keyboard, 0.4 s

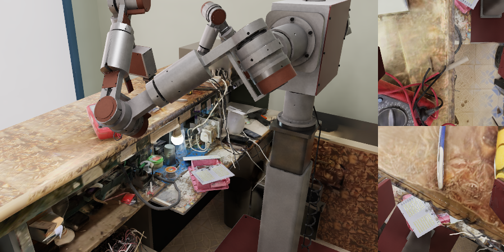R -2 425 1306, -36 93 3, 8 -1 100, 69. L -162 361 1070, 15 96 23, 82 1 -57, 84. Camera 824, 0 42 91, 100 0 0

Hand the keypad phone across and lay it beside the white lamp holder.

L> d59 f64 s14 i6 e7 l17
